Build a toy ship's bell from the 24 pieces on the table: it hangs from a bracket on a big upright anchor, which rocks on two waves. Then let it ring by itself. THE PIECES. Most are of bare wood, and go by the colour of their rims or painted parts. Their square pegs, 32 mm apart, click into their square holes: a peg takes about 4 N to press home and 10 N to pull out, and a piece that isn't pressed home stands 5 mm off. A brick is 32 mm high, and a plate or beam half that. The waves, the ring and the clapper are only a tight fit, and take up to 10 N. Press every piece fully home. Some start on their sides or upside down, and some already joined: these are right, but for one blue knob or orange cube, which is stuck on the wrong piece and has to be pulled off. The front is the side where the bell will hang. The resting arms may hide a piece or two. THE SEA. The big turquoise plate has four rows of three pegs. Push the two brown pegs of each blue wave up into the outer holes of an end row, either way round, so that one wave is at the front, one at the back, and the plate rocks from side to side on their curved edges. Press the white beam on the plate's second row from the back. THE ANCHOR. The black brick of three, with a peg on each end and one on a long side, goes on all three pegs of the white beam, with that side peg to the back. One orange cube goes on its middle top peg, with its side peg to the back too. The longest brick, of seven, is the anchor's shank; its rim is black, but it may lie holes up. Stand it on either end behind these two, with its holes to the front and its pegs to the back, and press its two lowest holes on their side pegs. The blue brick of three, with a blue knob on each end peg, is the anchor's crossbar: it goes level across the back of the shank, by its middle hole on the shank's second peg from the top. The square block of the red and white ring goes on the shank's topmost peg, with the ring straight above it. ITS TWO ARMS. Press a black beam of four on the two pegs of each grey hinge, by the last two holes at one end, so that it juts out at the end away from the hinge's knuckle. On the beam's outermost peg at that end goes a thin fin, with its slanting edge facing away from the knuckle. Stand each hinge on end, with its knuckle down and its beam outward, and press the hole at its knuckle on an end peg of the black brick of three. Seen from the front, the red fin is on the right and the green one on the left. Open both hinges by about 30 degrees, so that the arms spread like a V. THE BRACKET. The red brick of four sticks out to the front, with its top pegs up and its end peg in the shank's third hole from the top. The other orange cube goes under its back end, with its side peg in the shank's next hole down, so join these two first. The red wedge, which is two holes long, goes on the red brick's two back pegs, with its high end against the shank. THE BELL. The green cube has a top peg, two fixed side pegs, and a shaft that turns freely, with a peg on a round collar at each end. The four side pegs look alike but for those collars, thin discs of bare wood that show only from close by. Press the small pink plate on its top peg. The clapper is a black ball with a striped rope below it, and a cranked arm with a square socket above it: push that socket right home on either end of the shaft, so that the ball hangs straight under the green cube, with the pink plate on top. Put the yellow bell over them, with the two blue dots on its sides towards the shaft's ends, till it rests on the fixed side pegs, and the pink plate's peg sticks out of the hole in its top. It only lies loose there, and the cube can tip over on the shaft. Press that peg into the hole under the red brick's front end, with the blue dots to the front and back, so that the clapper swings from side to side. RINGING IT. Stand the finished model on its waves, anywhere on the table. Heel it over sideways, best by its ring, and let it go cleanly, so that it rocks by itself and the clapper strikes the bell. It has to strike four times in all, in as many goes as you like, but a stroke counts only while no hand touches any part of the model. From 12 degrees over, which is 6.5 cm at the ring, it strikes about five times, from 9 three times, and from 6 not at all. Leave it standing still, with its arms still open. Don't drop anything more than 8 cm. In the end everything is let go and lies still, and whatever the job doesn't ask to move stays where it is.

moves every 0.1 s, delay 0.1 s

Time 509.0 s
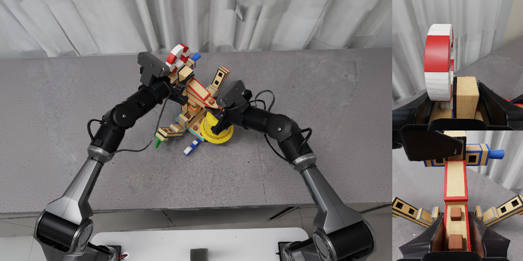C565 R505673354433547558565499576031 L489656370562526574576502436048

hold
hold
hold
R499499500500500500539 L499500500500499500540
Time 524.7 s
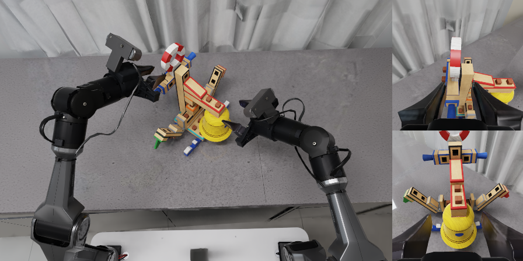C565 R519664341433547558565499576069 L473644360556551565577496437035

L500490506505496503500
L498489505505497502500
L495488502506497502500
L494488500506497502500
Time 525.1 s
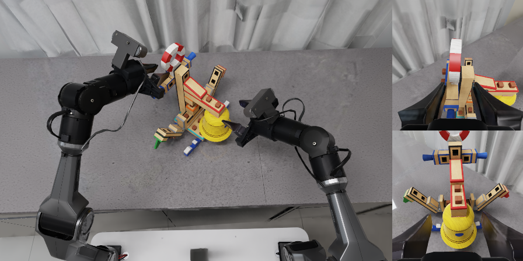C565 R519664341433547558565499576069 L475645362555552565578496438035

L493487500506497502500
L493487500506497502500
L493486500507497502500
L495487499506498501500
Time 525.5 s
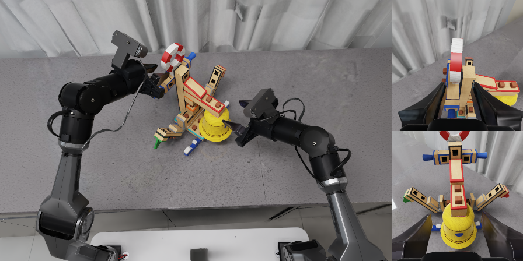C565 R519664341433547558565499576069 L474645362554553566578497438035

L496488499505499500500
L498492499503499500500
L498497500
hold
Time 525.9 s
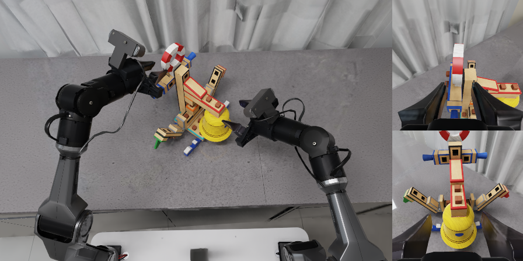C565 R519664341433547558565499576069 L474642362553550569579500439035

hold
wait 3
L504503504
L507506508
L506506508
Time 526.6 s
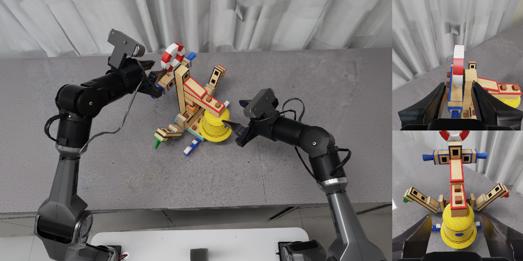C565 R519664341433547558565499576069 L474641362552550569579501439035

L507508510
L507508510
L507507510
L506505509
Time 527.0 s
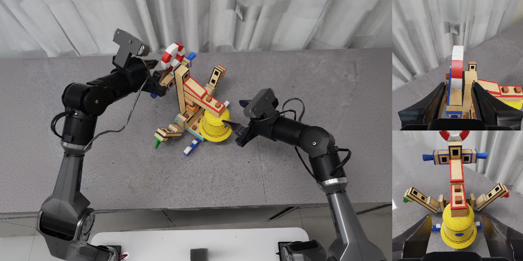C565 R519664341433547558565499576069 L476644364553550569579501439035

L505504509
L505504509
L505503508
L504503506
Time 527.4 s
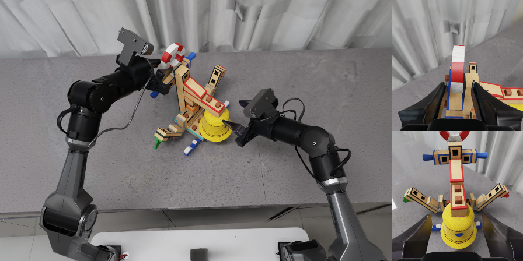C565 R519664341433547558565499576069 L477645366552550569579501439035

L503501505
L502500503
L502500503
L501500502
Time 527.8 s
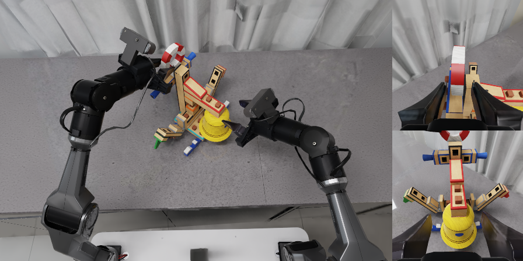C565 R519664341433547558565499576069 L478646367552550569579501439035

L501500502
L501500502500500500466
L501500502500500500466
L501500502500500500480
L501500501500500500485
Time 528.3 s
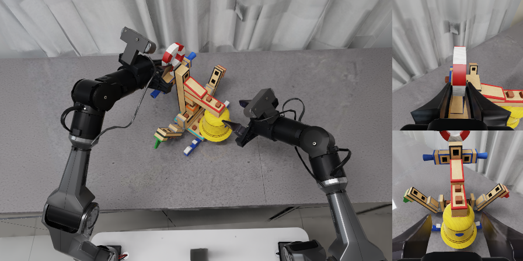C565 R519664341433547558565499576069 L478646368552550569579501439016

L500500500500500500485
L500500500500500500485
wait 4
L496500496502500499490
L493501492503500497490
L488502486505500496490
